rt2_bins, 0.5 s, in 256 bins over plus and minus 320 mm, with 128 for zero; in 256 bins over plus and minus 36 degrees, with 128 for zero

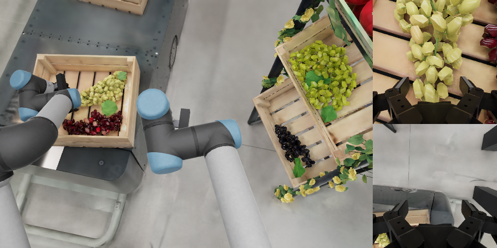R 465 84 839, 5 -4 -100, -100 -8 -4, 85. L 659 575 501, 20 -37 -91, -88 -47 0, 80. Camera 168 -42 1788, 35 7 -93, 20 -98 0

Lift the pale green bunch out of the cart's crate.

0 128 128 128 128 128 128 0 128 128 128 128 129 130 138
